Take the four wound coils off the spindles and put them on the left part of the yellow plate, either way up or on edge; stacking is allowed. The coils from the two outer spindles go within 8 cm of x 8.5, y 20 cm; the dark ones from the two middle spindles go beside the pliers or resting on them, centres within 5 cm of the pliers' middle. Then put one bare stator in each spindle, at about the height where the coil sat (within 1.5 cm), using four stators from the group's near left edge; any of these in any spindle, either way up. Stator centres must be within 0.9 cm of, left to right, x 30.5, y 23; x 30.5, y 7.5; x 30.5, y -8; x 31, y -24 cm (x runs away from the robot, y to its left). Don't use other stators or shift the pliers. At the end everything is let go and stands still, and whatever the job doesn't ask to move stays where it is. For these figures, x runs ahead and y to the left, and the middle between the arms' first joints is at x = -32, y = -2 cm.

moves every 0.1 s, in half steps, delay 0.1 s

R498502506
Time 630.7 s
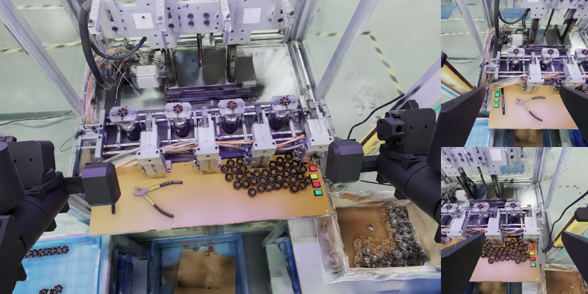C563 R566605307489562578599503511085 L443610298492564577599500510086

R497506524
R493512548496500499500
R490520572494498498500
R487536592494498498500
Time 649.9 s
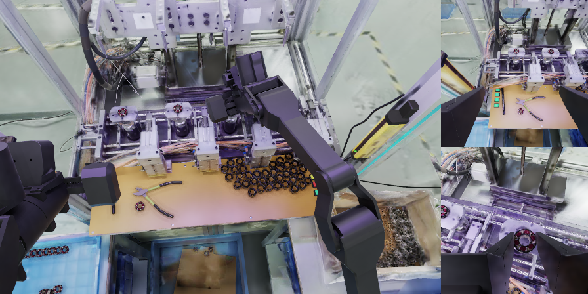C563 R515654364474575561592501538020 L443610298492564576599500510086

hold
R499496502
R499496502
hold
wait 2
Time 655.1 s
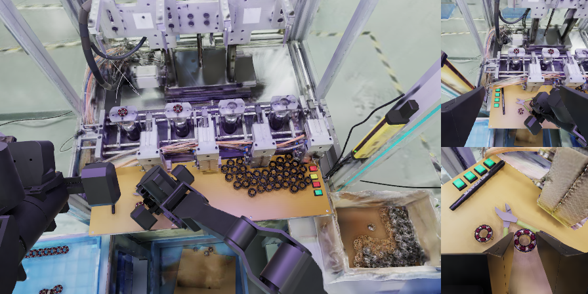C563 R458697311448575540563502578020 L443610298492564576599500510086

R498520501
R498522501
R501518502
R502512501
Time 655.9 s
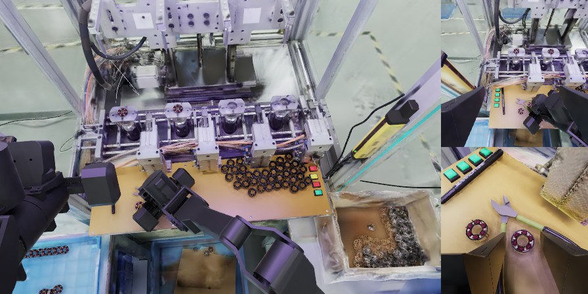C563 R458700311448575541563501578035 L443610298492564576599500510086

R500488500
R502478501
R500470500
R500468500
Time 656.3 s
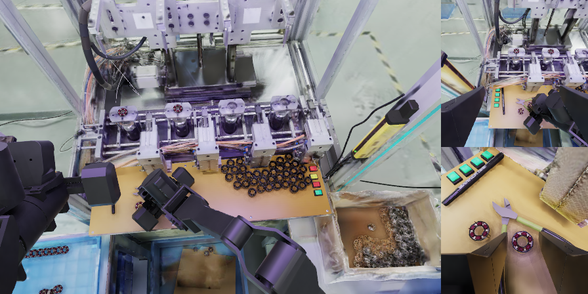C563 R458697312448575541563501578034 L443610298492564576599500510086

R498480499
R505482497500500500496
R508478494
R510474492
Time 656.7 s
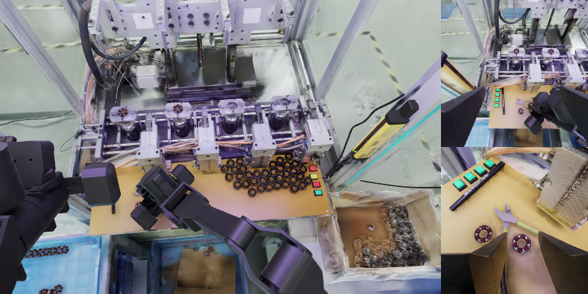C563 R459692311448575541563501578028 L443610298492564576599500510086

R508472494
R507480496
R508480494
R511480489
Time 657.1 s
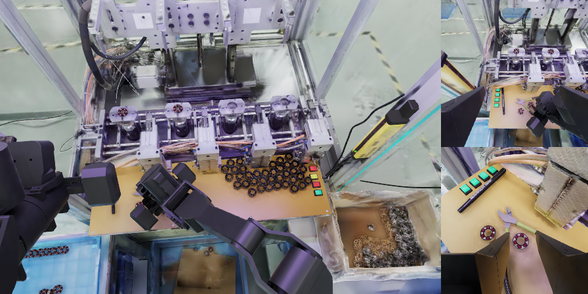C563 R460688310448575541563501578029 L443610298492564576599500510086

R514478487
R515476490
R510480492
R505492495
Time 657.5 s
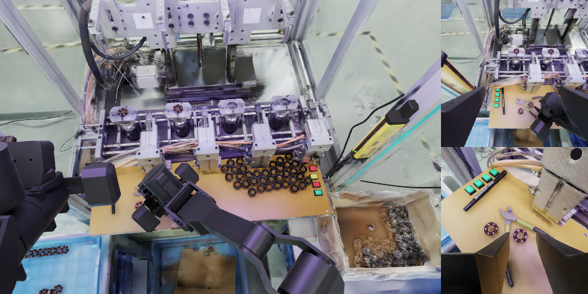C563 R463683308448575541563501578029 L443610298492564576599500510086

hold
hold
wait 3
R507494504500502500500
R530476519498506499500
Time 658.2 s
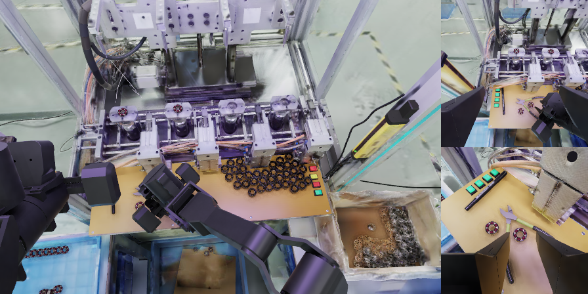C563 R463683308448575541563501578029 L443610298492564576599500510086

R562450538500510500500
R597430554501516498500
R629414560501520498500
R655404555499524498500
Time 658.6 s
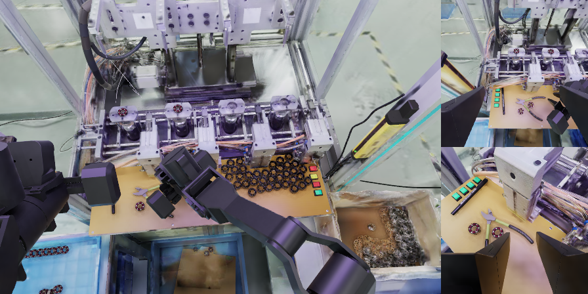C563 R484668319454575547572501569029 L443610298492564576599500510086

R677396543498526499500
R694396525498528499500
R703402502498530499500
R701410479499532498500
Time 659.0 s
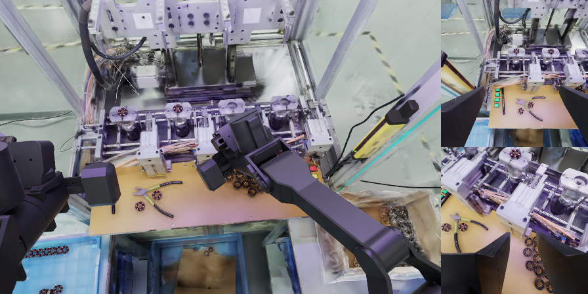C563 R523646323464576554585502553029 L443610298492564576599500510086

R689424455499532498500
R671436435500530500500
R651448426500528500500
R628460421498524499500
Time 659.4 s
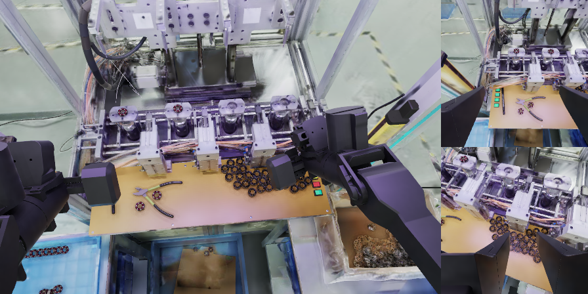C563 R555633311477576561594501535029 L443610298492564576599500510086

R602470424498522499500
R577482432500518500500
R551490450500514500500
R529494469500508500500
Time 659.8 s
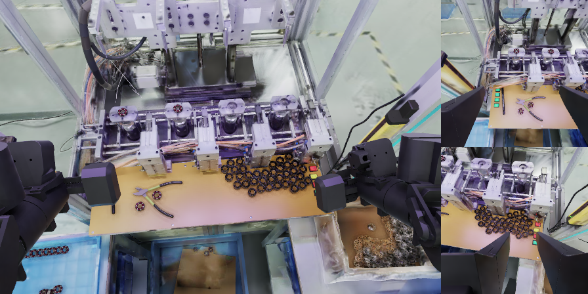C563 R569629299483576562597502524029 L443610298492564576599500510086

R511498489
hold
hold
hold
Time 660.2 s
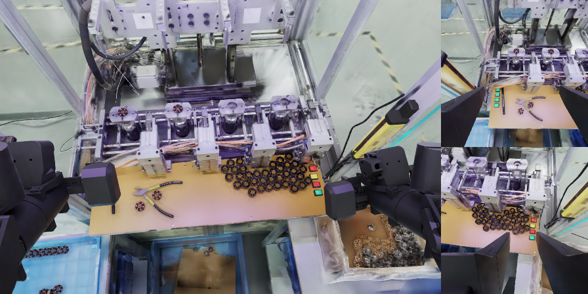C563 R570629298484576563597502523029 L443610298492564576599500510086

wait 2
L500502506
L498504522
L495508546498500499500
L493518569496500501500
L491528587496500501500
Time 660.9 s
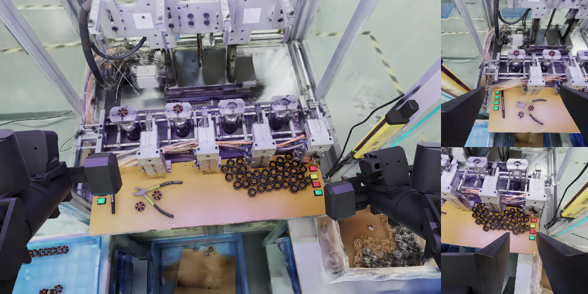C563 R570629298484576563597502523029 L442613306492565575599500510086

L490540603494500500500
L488552611494500500500
L489566615494500500500
L489580615494500498500
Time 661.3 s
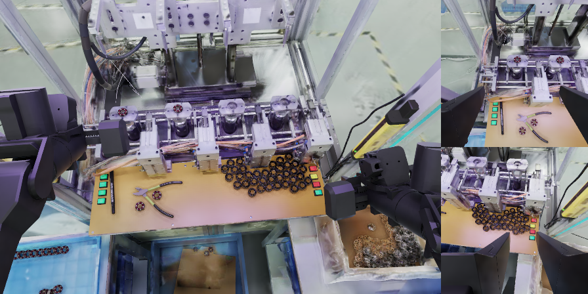C563 R570629298484576563597502523029 L440624327492569572599500511086

L488592611494500500500
L489596601494500500500
L492598589494502500500
L492594575
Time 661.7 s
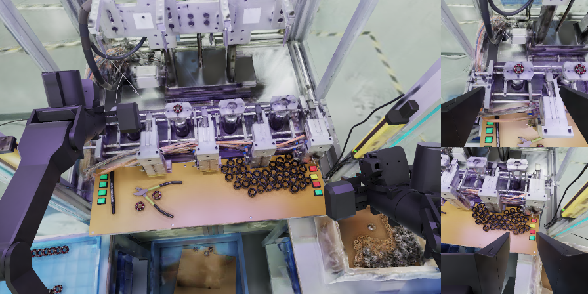C563 R570629298484576563597502523029 L438644347492572568599501510086

L494580559498500499500
L497564541496500499500
L497536524
L499514510
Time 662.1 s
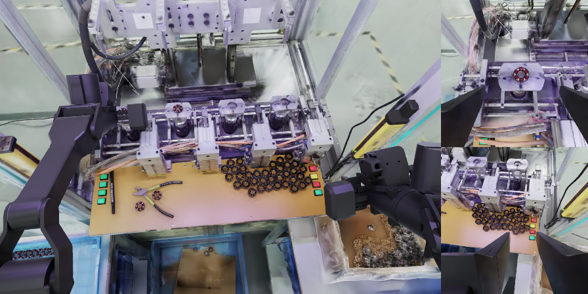C563 R570629298484576563597502523029 L437658355493574567599501510086

hold
hold
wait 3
L501502511500500500494
L502504521502500501494
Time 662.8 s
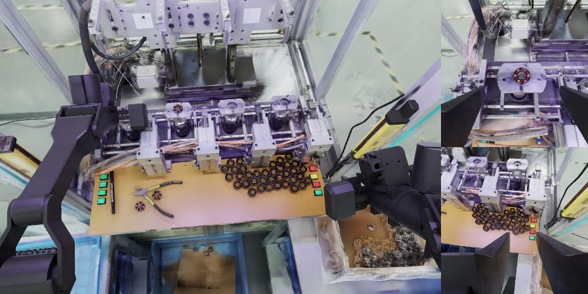C563 R570629298484576563597502523029 L437658356493574567599501510082

L501510527500502500488
L499514527500500500488
L497516524499500502488
L499520520500500500488
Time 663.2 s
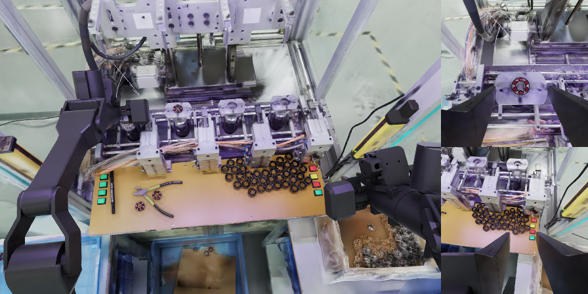C563 R570629298484576563597502523029 L437661361493574567600501510063

L498516516500500500488
L499514510500500500488
L498514508
L499514504500500500491
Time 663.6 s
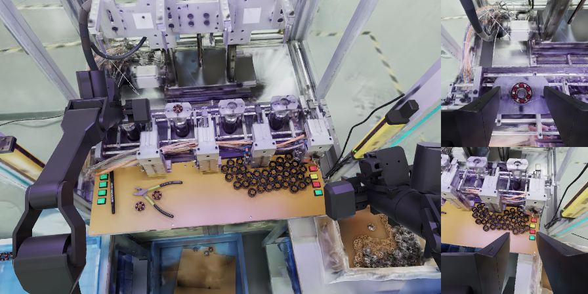C563 R570629298484576563597502523029 L437664363493574567600501510036

L499510502
L500506500500500500488
L500504500500500500488
L500502500500500500488
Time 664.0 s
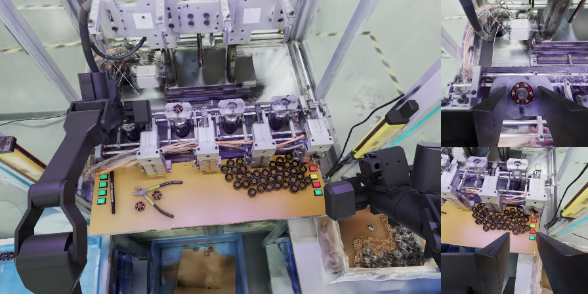C563 R570629298484576563597502523029 L437666363493574567600501510025

L500502500500500500488
L500502500500500500494
L500500500500500500488
L500490500500500500488
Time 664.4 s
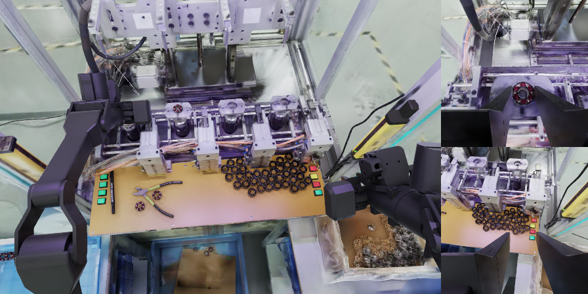C563 R570629298484576563597502523029 L436666363493574567600501510021

L500476500500500500494
L499470496500500500488
L501466490502500501494
L502470486502500501494
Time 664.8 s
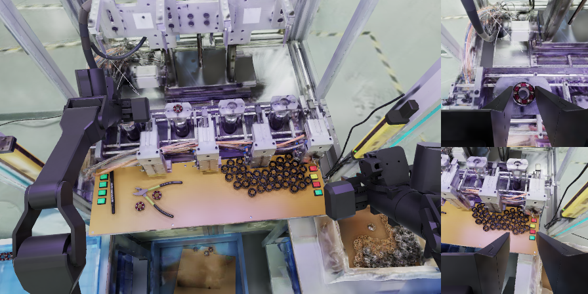C563 R570629298484576563597502523029 L436661362493574567599501510021

L500472485500500500494
L502472486500500500504
L502470486
L501474488
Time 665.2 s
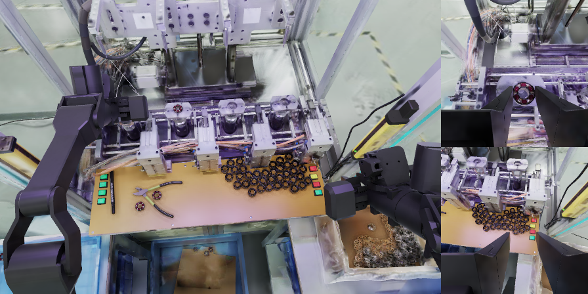C563 R570629298484576563597502523029 L437656360493574567600501510021

L502486494
L501494498
hold
hold
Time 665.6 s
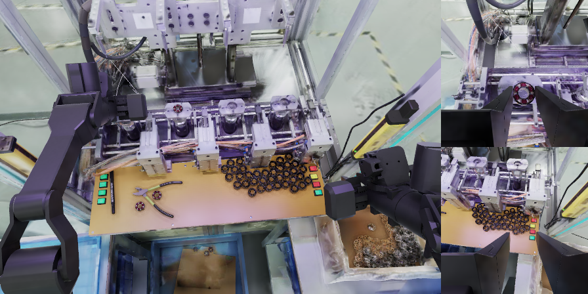C563 R570629298484576563597502523029 L437654359493574567600501510021

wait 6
L501500498
L503500490
L507500481
L514502471500502500500
L519500462500504500500
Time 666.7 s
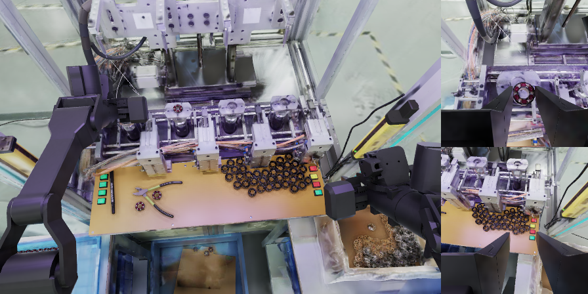C563 R570629298484576563597502523029 L438654356493574567600501509021

L522504452
L524506444500504500500
L526510435500504500500
L527514426498506499500
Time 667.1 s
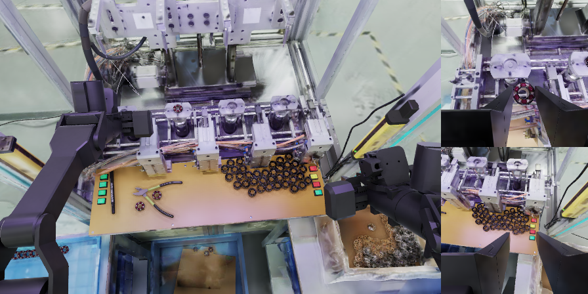C563 R570629298484576563597502523029 L444654343495574567600501506021

L526516420
L526522414500504500500
L525528411500506500500
L521530408
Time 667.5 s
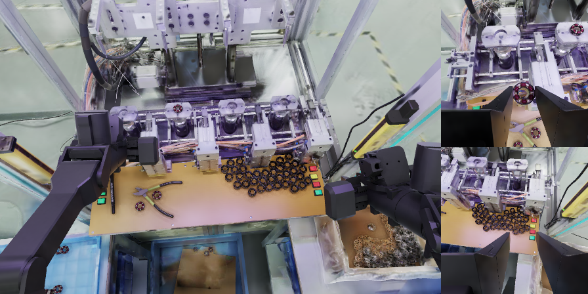C563 R570629298484576563597502523029 L448658327497574567600501503021

L519530410500504500500
L518532412500504500500
L515532417498504499500
L513532425
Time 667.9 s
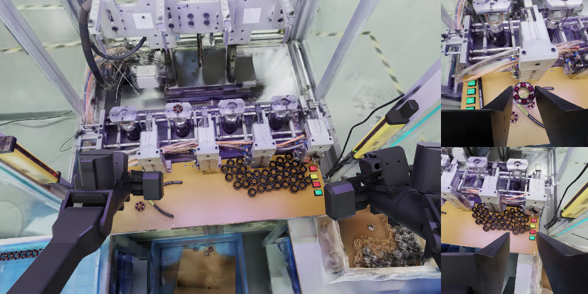C563 R570629298484576563597502523029 L452663310499574567600501500021

L510528434500504500500
L509524446
L507518460
L503512476
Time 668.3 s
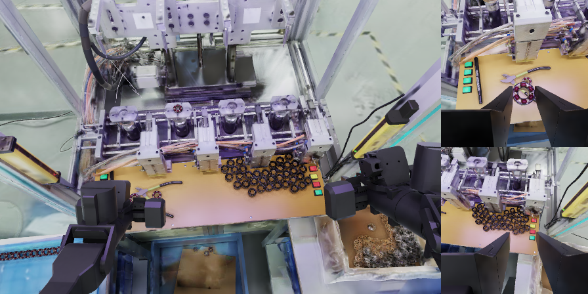C563 R570629298484576563597502523029 L454668298501574567600501498021

L500502492
hold
hold
hold
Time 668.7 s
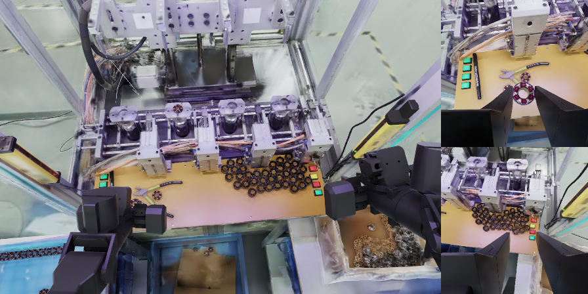C563 R570629298484576563597502523029 L454668297500574567600501498021

hold
L500512500
L500524500
L500532500
L500532500
L500532500
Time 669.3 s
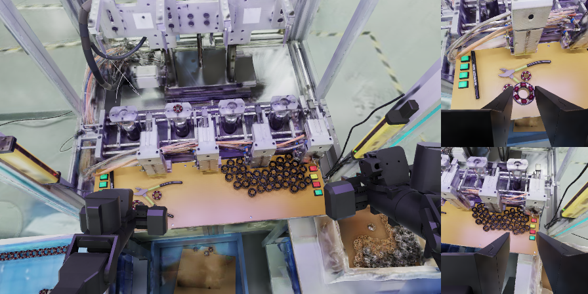C563 R570629298484576563597502523029 L454673297501574567600501498021

L500532500
L500530500
L500528500
L500530500
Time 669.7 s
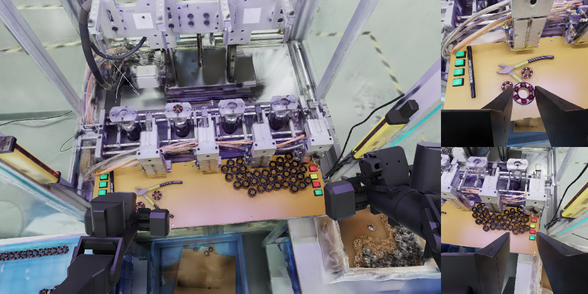C563 R570629298484576563597502523029 L454679297501574567600501498021

L500530500
L500530500
L501530498
L500530500
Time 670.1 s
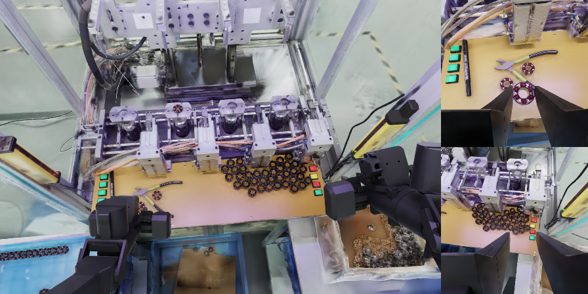C563 R570629298484576563597502523029 L454685297501574567600501498021

L500528500
L500530500
L500530500
L500530500
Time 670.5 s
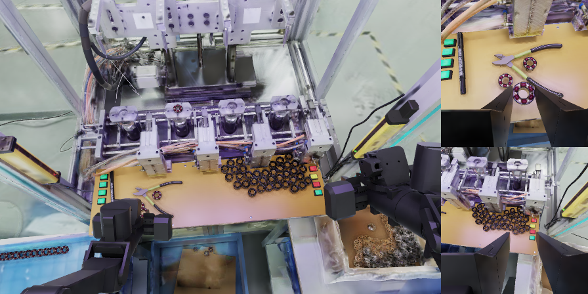C563 R570629298484576563597502523029 L454690297501574567600501498021

L500532500
L500532500
L500530500
L501528498
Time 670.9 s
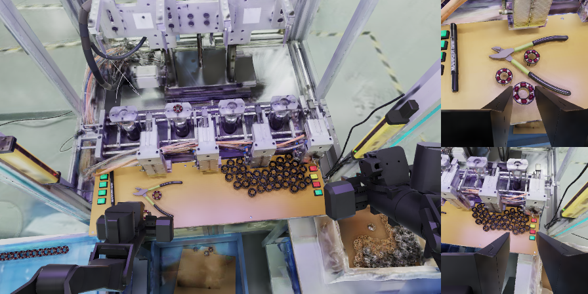C563 R570629298484576563597502523029 L454697297501574567600501498021

L499526498
L500526500
L501520498
L500514500
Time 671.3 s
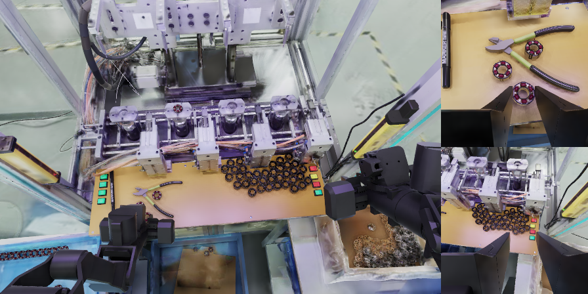C563 R570629298484576563597502523029 L454701297501574567600501498021

L499506502500502500515
L499502502500500500515
L499500502500500500510
hold
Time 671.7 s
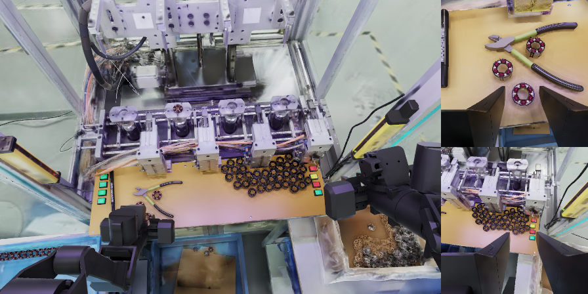C563 R570629298484576563597502523029 L454702297501574567600501498036

L501490498
L500476500
L499470498
L500470500
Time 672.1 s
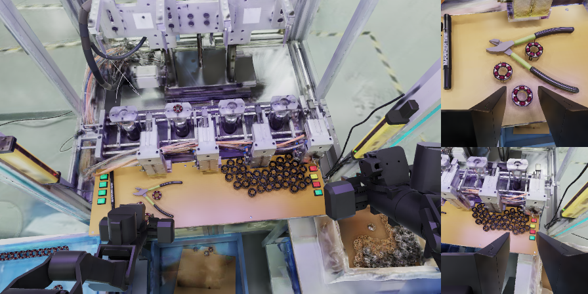C563 R570629298484576563597502523029 L454698297501574567600501498035

L501484498
L500482500
L500476500
L500468500
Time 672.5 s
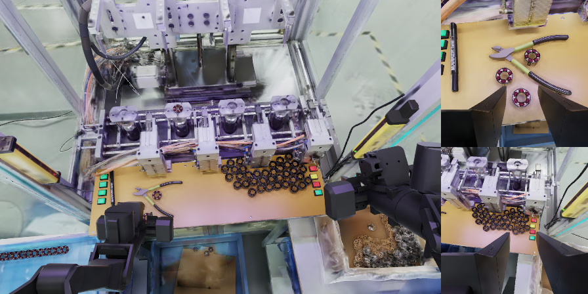C563 R570629298484576563597502523029 L454694297501574567600501498035

L500470500
L500470500
L501474502
L500474500
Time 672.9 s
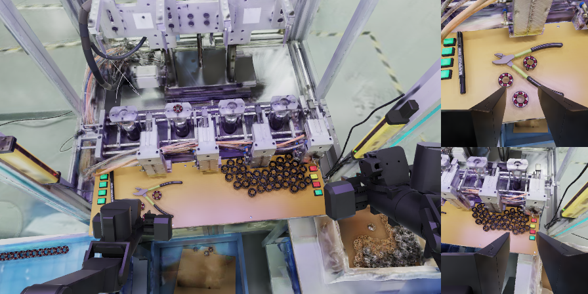C563 R570629298484576563597502523029 L454687297501574567600501498035

L500472500
L500470500
L500470500
L501470498
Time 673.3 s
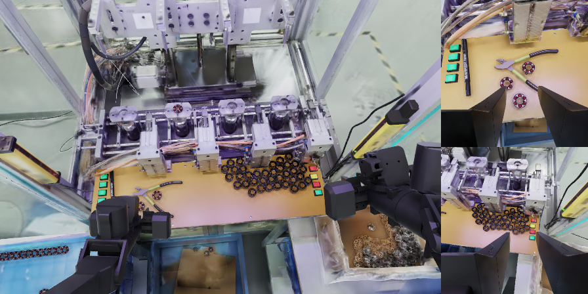C563 R570629298484576563597502523029 L454681297501574567600501498035

L500472500
L500474500
L500472500
L500470500
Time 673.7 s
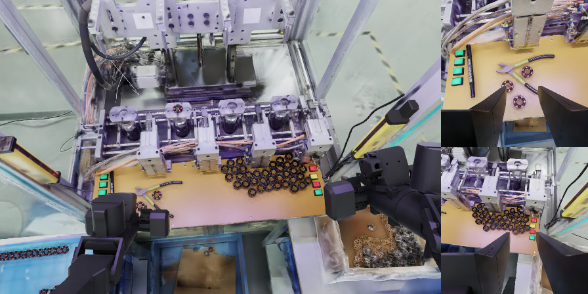C563 R570629298484576563597502523029 L454677297501574567600501498035

L500470500
L500470500
L500472500
L500486500
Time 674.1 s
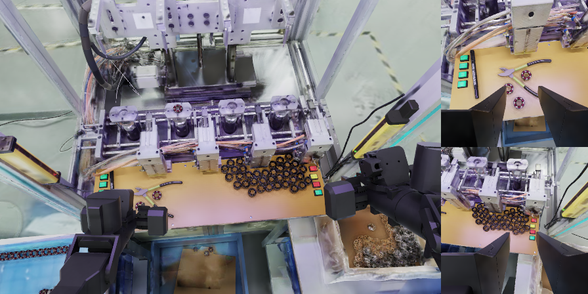C563 R570629298484576563597502523029 L454671297501574567600501498035

L500496500
hold
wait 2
L501498504
L502494515
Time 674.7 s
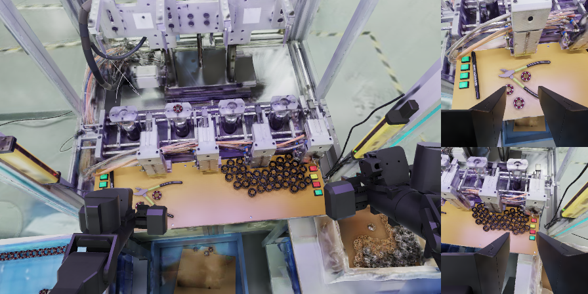C563 R570629298484576563597502523029 L454670298501574567600501498035

L506486531500502500500
L509480548
L512476561502504501500
L518472571
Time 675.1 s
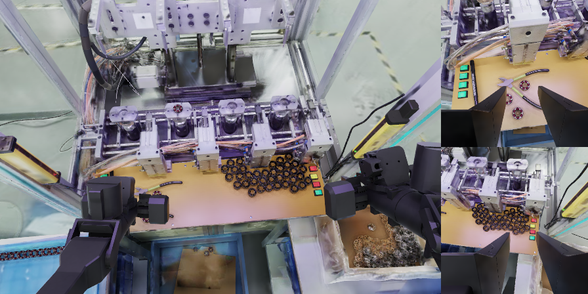C563 R570629298484576563597502523029 L455667306501574567600501497035

L519470580500506500500
L524468587
L524470592500504500500
L528474593502506501500
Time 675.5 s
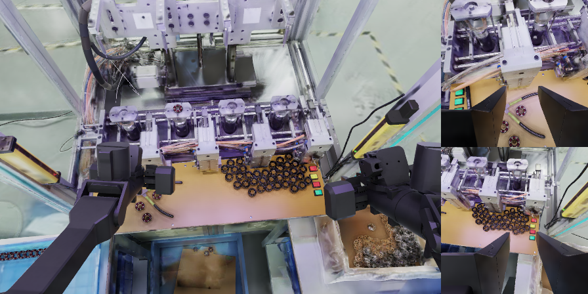C563 R570629298484576563597502523029 L460662323504574567600501494035

L530476593502506501500
L531480590501506498500
L533480584
L533486577500504500500
